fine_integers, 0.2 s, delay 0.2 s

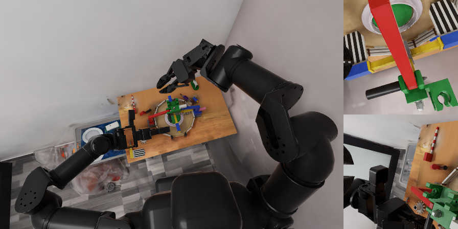R 470 55 322, -12 75 -65, -95 -29 -15, 14. L 351 55 103, 11 -94 -32, -29 -34 89, 2. Camera 163 52 908, 31 -4 -95, -15 -99 -1
47041,5480,32177,-19871,13686,7648,1431,35119,5521,10294,19009,-2029,3073,175

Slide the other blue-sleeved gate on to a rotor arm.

47042,5478,32178,-19867,13674,7624,1506,35111,5263,11224,20630,-3986,4829,128
